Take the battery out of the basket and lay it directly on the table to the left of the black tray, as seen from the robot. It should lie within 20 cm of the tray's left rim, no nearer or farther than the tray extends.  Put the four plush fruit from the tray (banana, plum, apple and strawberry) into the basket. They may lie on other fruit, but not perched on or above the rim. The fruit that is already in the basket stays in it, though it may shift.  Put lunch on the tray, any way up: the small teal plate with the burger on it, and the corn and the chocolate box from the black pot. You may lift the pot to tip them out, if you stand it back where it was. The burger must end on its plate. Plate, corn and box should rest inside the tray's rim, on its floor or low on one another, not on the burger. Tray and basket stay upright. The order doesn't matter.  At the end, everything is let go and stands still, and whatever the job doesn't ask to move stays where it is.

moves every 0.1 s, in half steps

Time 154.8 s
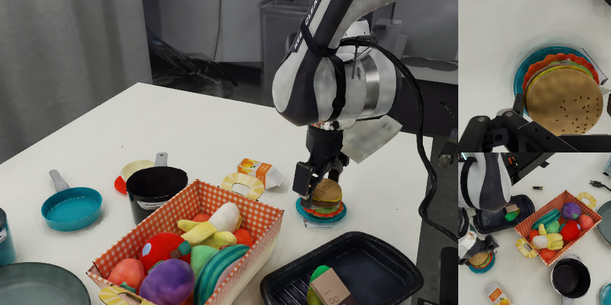C531 R547632422501600500431500428088e571482348

hold
hold
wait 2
R503480502
R505462503
R507438504
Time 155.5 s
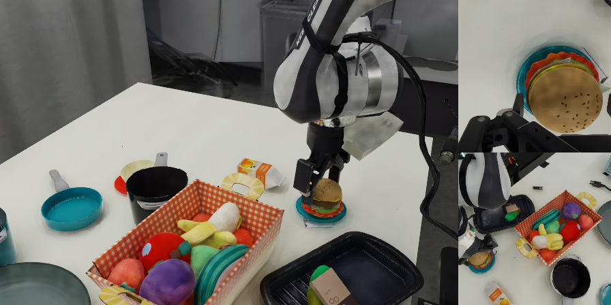C531 R547630423501600501431501427088e572480346

R506424502
R511404505
R516390508
R523382512
R525378516
